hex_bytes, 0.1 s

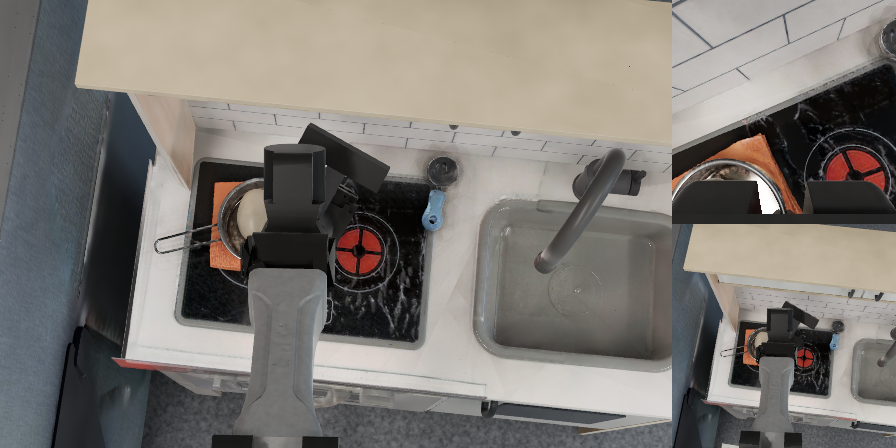R -43 1182 247, 10 90 42, 87 12 -47, 4. Camera 1217, 0 98 22, 100 0 0

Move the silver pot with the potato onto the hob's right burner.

80B7FD7FF7FB80A80EFFF
